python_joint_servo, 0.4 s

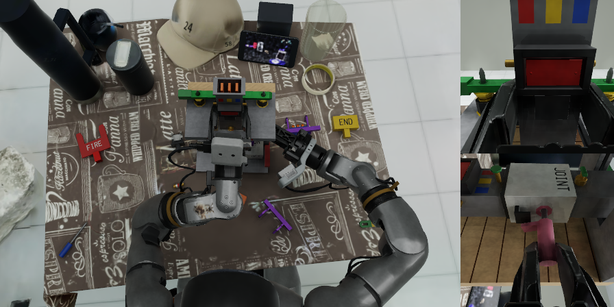R joints -58 -62 70 18 -26 -35 -31, 357 -57 167, 52 86 1, -2 0 100, 14. L joints -58 21 -38 -31 -57 40 78, 359 15 282, 99 -2 14, -2 -100 0, 44. Camera 103 1 873, 27 2 -96, 1 -100 -2
right.servo_j([-1.010, -1.081, 1.215, 0.312, -0.445, -0.609, -0.542])
right.gripper.move(0.014)
left.servo_j([-1.017, 0.370, -0.658, -0.536, -0.991, 0.703, 1.364])
left.gripper.move(0.044)

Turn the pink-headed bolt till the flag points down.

right.servo_j([-0.991, -1.059, 1.207, 0.328, -0.532, -0.564, -0.627])
right.gripper.move(0.000)
left.servo_j([-1.011, 0.365, -0.661, -0.532, -1.007, 0.718, 1.374])
left.gripper.move(0.000)
